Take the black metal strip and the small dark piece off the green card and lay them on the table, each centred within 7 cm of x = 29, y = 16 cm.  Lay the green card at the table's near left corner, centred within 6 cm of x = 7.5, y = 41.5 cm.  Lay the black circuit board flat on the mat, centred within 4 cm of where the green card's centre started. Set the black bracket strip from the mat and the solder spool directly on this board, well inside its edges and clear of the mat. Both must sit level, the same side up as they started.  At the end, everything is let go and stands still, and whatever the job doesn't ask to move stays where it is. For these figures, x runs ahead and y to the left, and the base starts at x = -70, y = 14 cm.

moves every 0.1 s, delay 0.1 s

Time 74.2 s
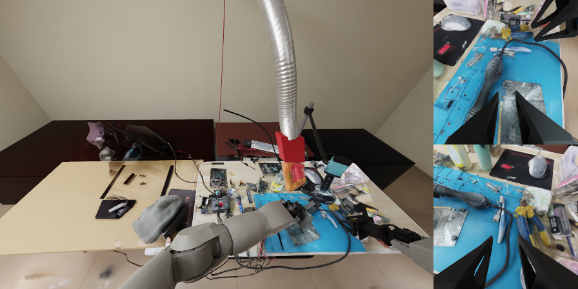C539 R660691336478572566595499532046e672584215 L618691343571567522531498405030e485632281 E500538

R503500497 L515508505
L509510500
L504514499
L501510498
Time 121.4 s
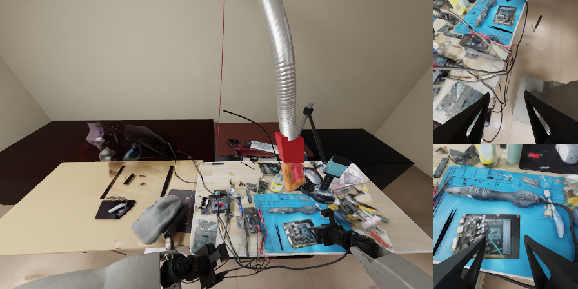C539 R620691328487577562598502518069e649621192 L507678290565572524534500406063e375605242 E500538

R470492513513482503500
R469494517515482505500
R468497519515481506500
R468499519515481507500
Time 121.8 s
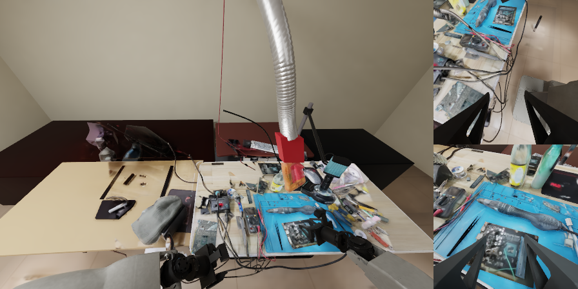C539 R606688332465563569590502544069e653617196 L507678290565572524534500406063e375605242 E500538

R467499523514481508500
R479498519510488506500
R476497521510488507500
R479499514508490505500
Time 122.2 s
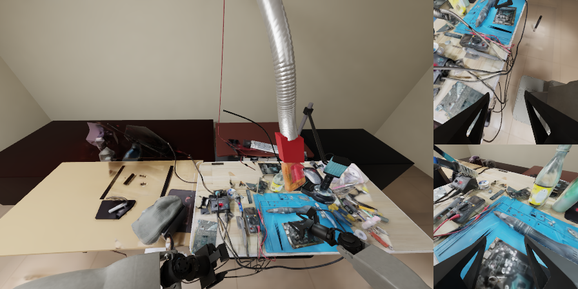C539 R595689338443547567577501564069e651622204 L507678290565572524534500406063e375605242 E500538

R475502519506490505500
R475499517505491505500
R471498523506490506500
R474498519506491506500
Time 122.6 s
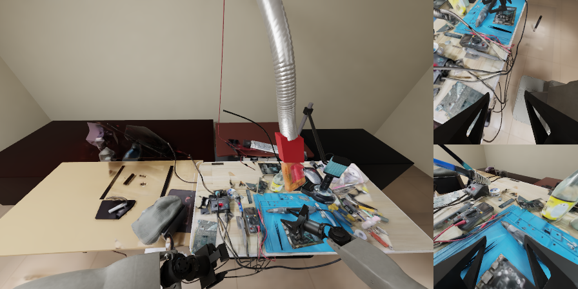C539 R586690343431538561567502574069e646628211 L507678290565572524534500406063e375605242 E500538

R470499525505491505500
R478499519503495503500
R472499523503494503500
R478498516503495502500
